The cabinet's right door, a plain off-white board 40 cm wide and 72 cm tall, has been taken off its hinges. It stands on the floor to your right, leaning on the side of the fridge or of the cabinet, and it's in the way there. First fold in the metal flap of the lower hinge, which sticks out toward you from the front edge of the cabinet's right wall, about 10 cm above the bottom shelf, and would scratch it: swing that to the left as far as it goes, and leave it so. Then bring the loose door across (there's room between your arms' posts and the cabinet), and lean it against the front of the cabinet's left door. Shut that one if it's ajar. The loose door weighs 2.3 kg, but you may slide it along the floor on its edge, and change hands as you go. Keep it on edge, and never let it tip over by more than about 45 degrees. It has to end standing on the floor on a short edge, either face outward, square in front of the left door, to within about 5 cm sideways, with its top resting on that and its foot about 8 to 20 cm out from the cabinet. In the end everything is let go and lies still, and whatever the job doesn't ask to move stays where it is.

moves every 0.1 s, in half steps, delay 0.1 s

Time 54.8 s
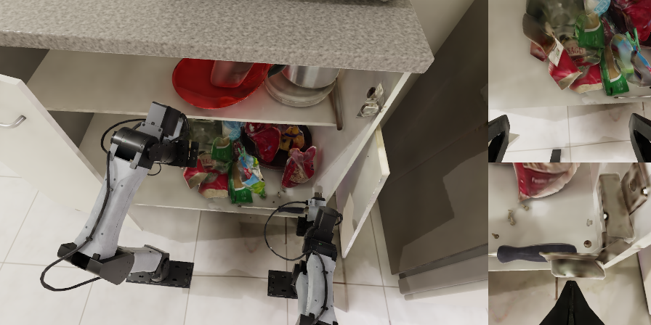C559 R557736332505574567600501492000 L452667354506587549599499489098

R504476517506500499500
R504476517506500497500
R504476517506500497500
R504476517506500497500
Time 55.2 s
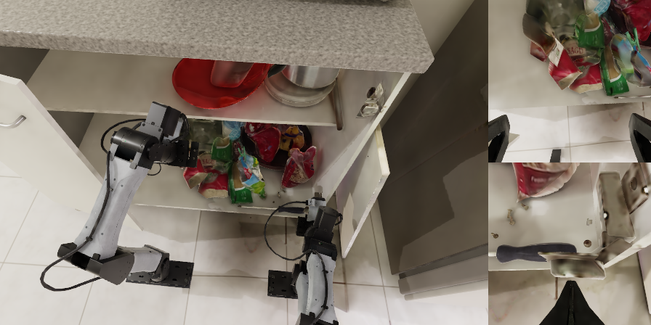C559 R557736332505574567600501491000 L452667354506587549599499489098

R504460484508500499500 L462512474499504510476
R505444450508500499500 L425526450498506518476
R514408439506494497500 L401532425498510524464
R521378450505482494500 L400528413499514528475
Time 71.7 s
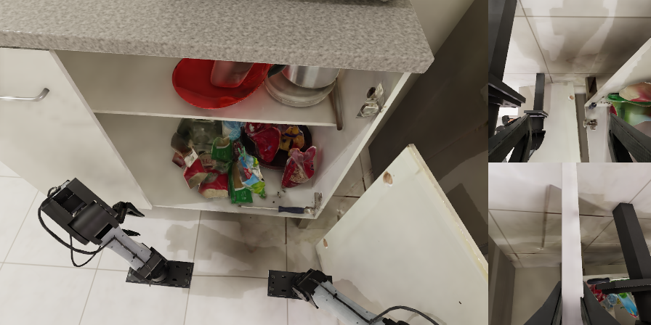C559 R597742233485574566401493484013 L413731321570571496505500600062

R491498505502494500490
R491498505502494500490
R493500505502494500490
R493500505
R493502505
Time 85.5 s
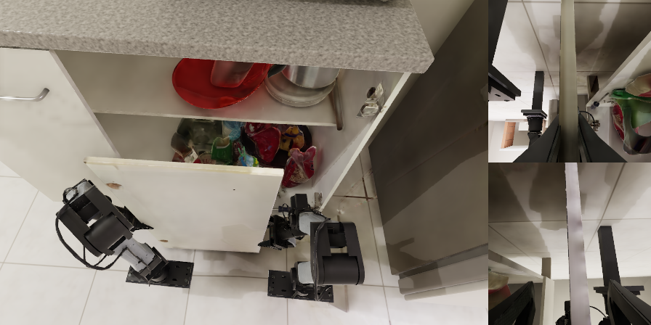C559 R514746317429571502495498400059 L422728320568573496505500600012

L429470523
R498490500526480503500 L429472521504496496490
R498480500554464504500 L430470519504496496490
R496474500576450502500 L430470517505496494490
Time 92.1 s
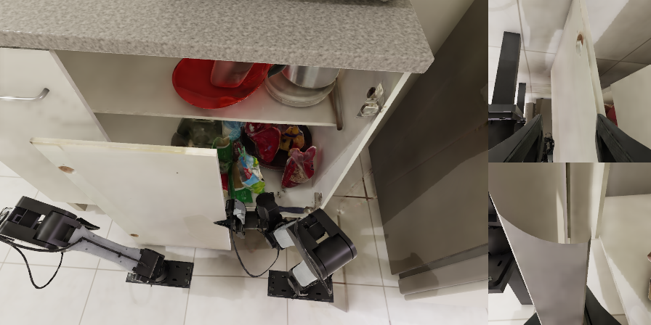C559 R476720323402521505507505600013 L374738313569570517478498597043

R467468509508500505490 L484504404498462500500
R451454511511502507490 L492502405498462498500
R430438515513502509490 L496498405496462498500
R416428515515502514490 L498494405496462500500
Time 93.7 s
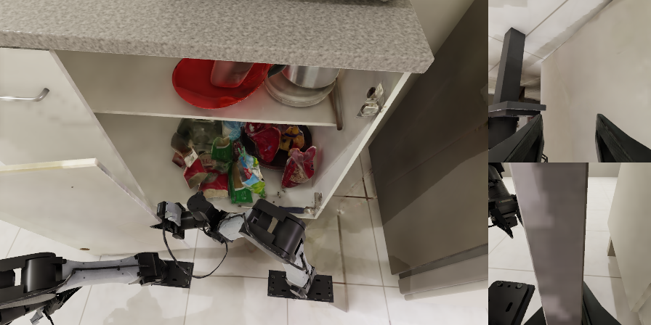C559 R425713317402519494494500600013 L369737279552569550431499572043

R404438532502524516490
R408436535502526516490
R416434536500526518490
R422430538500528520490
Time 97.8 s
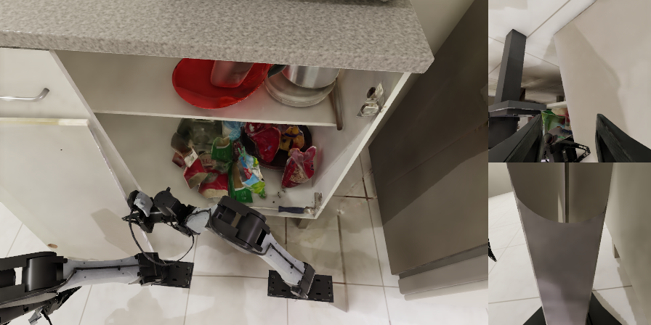C559 R400722326402519500504522597013 L369736278551570549431499572044

R506502517502508500490
R505502511
R506504505
R504504500
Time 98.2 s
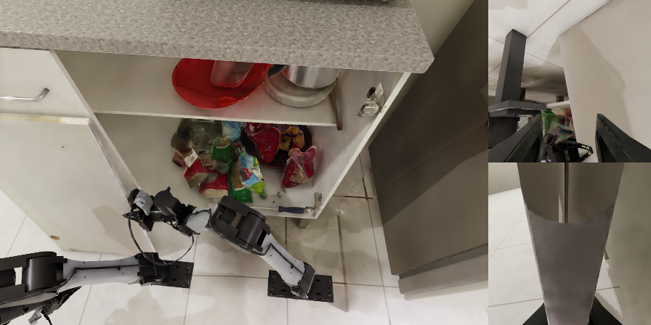C559 R400721329402519506509519598014 L369736278551570549431499572044

R504504496496496500490
R504504496496496500490
R504504496496496500490
R504504496496496500490
R503504494496496500490
R503504494496496500490
R503504494496496500490
R503506494496496500490
R501504494496496500490
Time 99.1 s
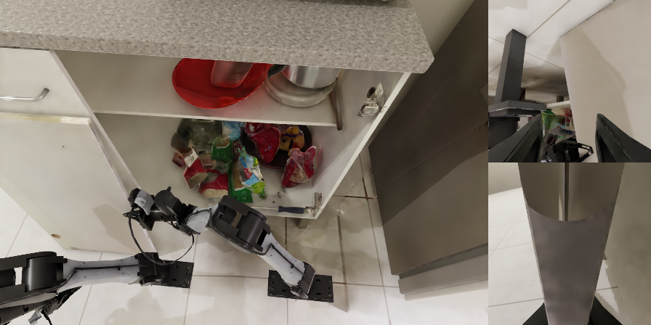C559 R400721329402519506509518598014 L369736278551570549431499572044

R501506494
R501506494
R501506494
R499504494494498499537
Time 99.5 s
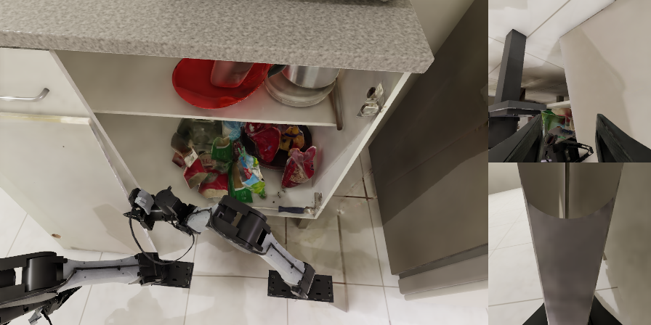C559 R400721329402519505509518598014 L369736278551570549431499572044

R499504494494498499537
R499510490488498497525
R492532465481492494500
R488540459479490492500
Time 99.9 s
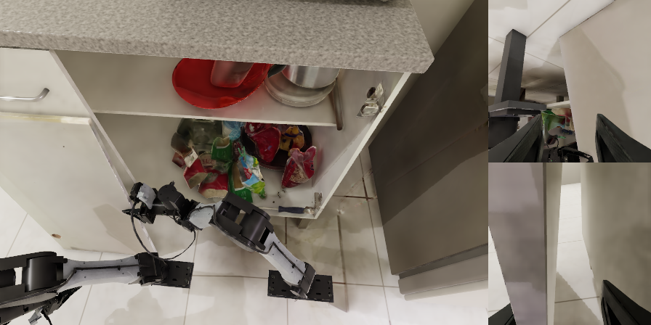C559 R402716335402515510512510599049 L369736278551570549431499572044

R492540465479492492500
R491536467481492494500
R523530472484494494505
R556528480488496495505
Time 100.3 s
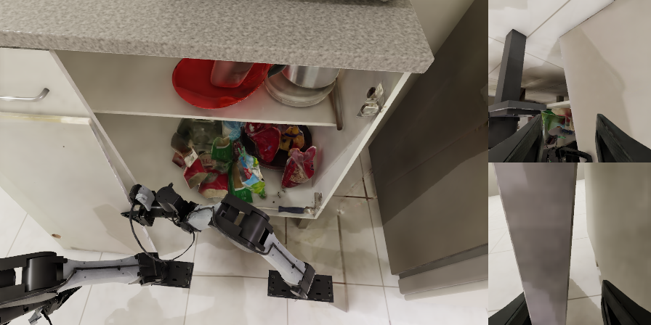C559 R401718332402517508511516598050 L369736278551570549431499572044

R580518486494498495500
R563480492
R555452508503500508505
R551456511505500509505
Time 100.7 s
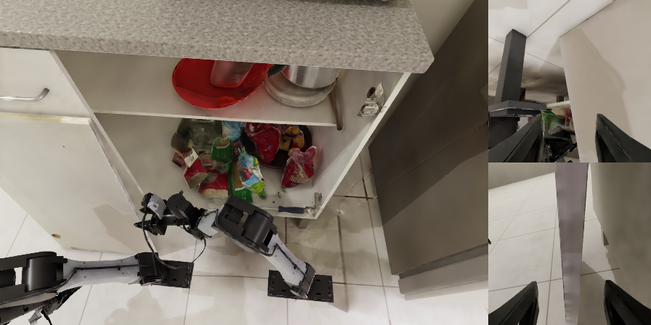C559 R411725327403522505509520597055 L369736278551570549431499572044

R552470507503500506500
R546478507
R538480506
R532476505504500504500
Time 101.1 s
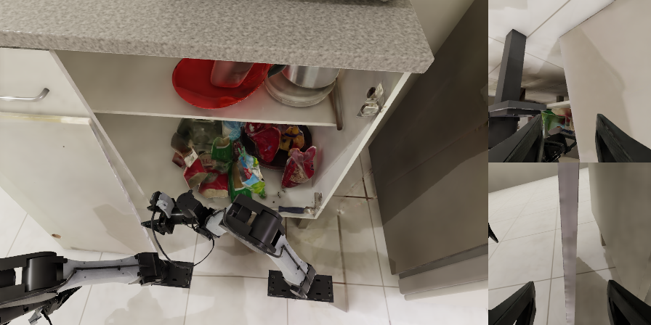C559 R418723327402521505509521597058 L369736278551570549431499572044

R529474507504500504500
R527474507505500507500
R527474509505500507500
R527478509506500505500
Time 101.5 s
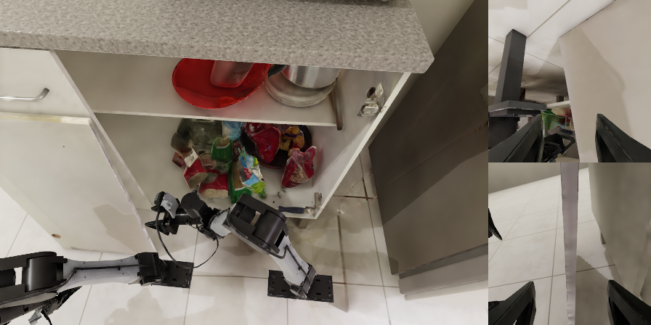C559 R421722326402521505509521597058 L369736278551570549431499572044

R523478508504500504500
R517476510506500505500
R513476509506500505500
R511478509506500505500
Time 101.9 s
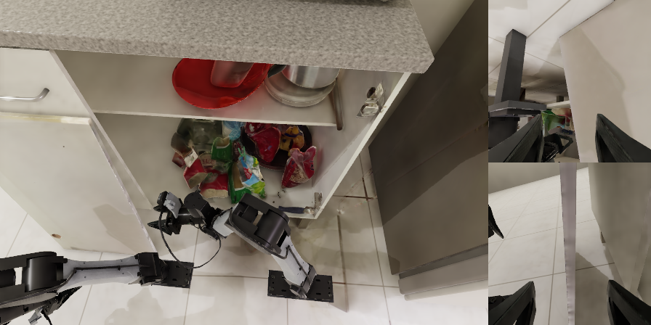C559 R423722326402521504509521597058 L369736278551570549431499572044

R511480509506500505500
R511482509506502505500
R509482507506502505500
R504490502
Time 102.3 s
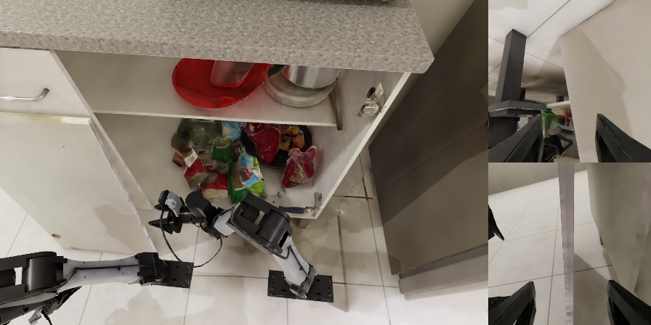C559 R424721327402520505509521597058 L369736278551570549431499572044

R502496502
hold
hold
hold
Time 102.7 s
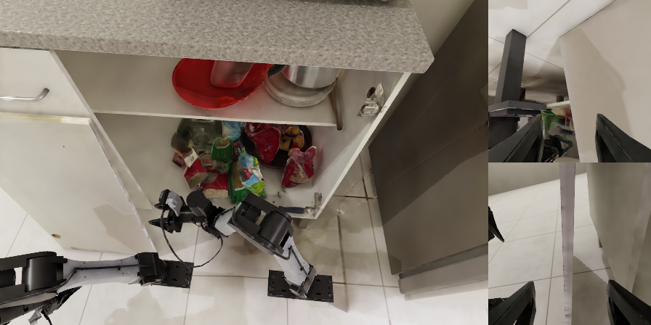C559 R424719327402519505509519598058 L369736278551570549431499572044

hold
hold
hold
hold
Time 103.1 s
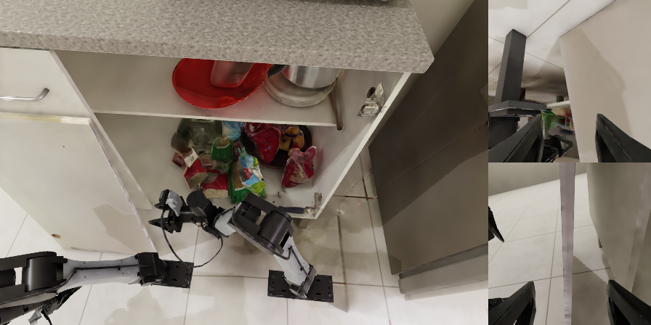C559 R424719327402519505509519598058 L369736278551570549431500572044

hold
hold
hold
hold
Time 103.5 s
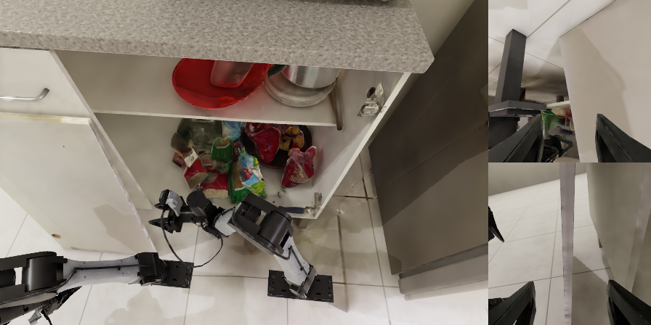C559 R424719327402519505509519598058 L369736278551570549431500572044

hold
hold
hold
hold
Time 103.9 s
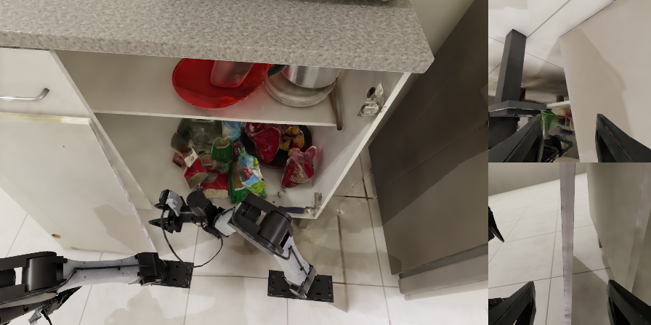C559 R424719327402519505509519598058 L369736278551570549431500572044

done
